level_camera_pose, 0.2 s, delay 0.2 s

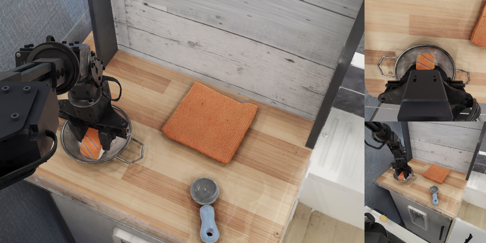R -116 569 352, 1 100 1, 94 0 -35, 29. Camera 593, 0 83 55, 100 0 0
R471642338501600501594500465029

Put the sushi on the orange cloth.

R476630340501600500594499465015
